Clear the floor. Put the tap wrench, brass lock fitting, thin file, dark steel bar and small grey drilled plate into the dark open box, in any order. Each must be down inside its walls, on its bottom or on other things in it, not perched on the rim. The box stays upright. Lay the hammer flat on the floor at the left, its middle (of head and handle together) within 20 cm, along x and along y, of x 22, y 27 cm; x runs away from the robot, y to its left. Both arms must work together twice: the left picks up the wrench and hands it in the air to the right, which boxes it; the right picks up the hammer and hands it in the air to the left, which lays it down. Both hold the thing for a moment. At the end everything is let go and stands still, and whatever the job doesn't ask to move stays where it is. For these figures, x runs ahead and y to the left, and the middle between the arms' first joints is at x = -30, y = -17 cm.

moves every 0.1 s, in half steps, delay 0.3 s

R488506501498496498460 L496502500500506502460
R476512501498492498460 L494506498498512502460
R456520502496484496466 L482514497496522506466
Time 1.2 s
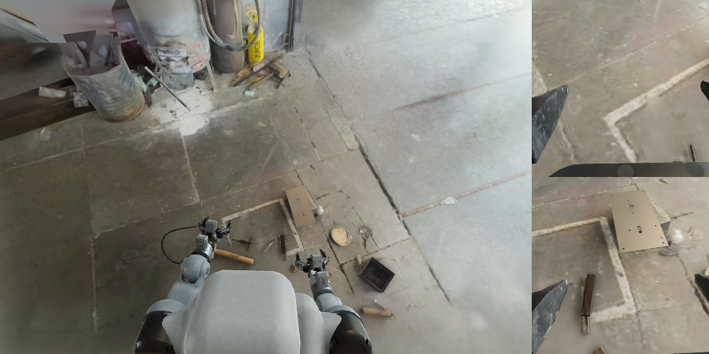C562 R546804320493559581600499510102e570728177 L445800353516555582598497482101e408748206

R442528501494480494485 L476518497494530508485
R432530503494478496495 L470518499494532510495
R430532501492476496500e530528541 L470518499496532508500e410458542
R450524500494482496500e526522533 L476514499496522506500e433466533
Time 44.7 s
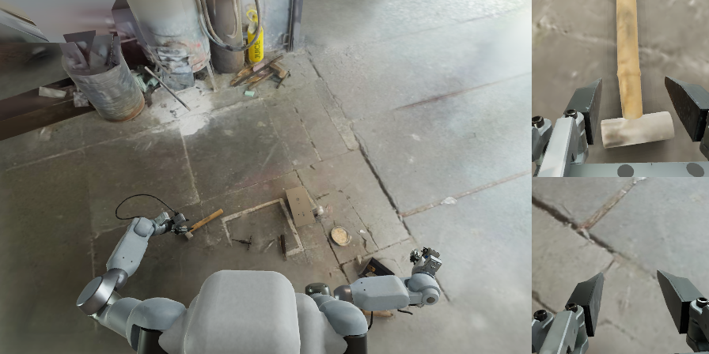C562 R666801320545567560585490448047e546762258 L398843356547583530556498417052e370729260

R376560510505472524500e503498384
R370564494503474528500e503490386
R363568480499476530500e503484390
R362566466498480534500e503478394
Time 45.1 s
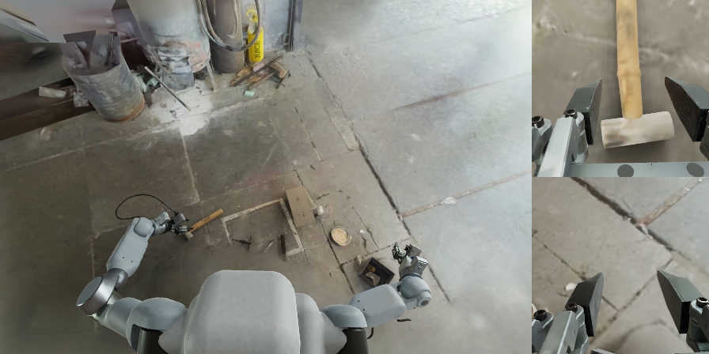C562 R643810326522566572594506466047e546763236 L398843356547583530556498417052e370729260

R364562456498484536500e501474400
R369558446498486534500e502470406
R373554438496488534500e502466412
R379546434494490534500e502464420
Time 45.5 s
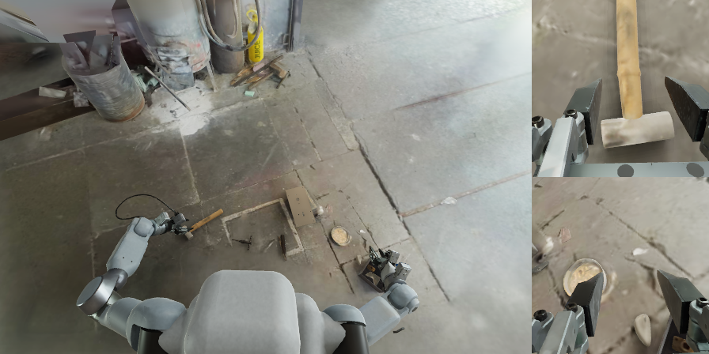C562 R616820321496567574593530478047e546759216 L398843356547583530556498417052e370729260

R389538433492494534500e503464428
R401532435491496530500e501464436
R413526436493496528500e501466444
R425520441493498524500e502468452
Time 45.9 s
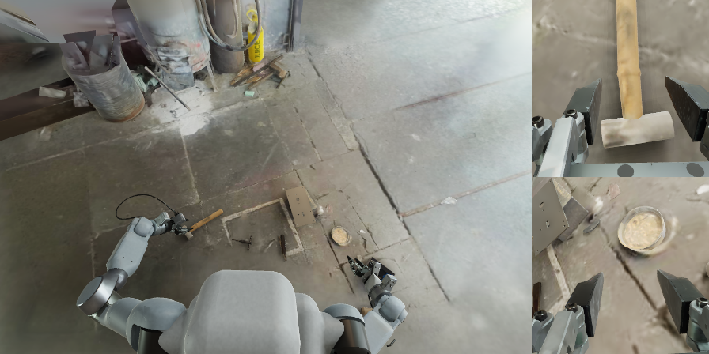C562 R595827312477565572585549482047e546753202 L398843356547583530556498417052e370729260

R438516449493500520500e500472460
R450510458495500516500e501478468
R465508470497500512500e501484478
R477506479496500508500e501490488
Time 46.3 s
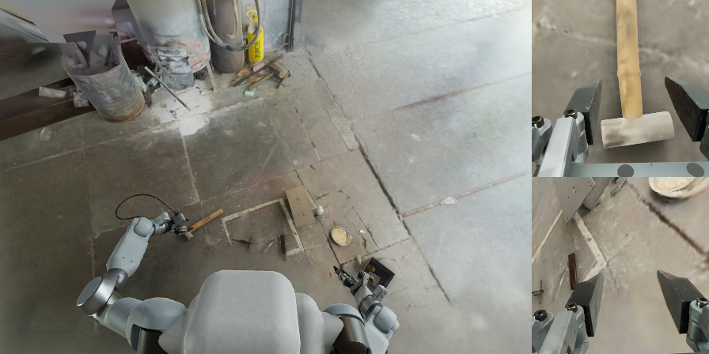C562 R579830300465562570575564481047e546747192 L398843356547583530556498417052e370729260

R489504488e502496494
R498502496
hold
hold
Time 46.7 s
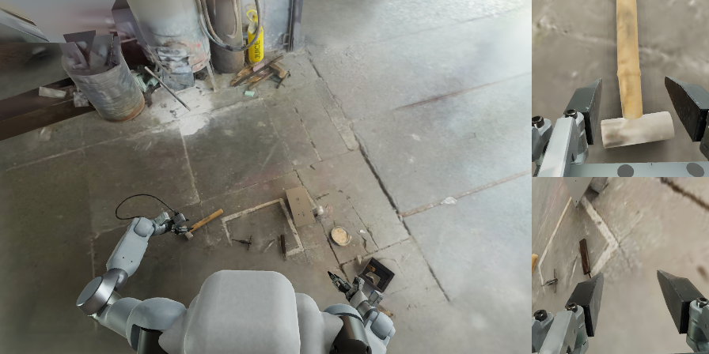C562 R575831297462562569572567480047e546745189 L398843356547583530556498417052e370729260

hold
R488506505498498496500
R480508511496494492500
R457510526491490486500e512492491
R444514537489488480500e514492491
R451504524493488488500
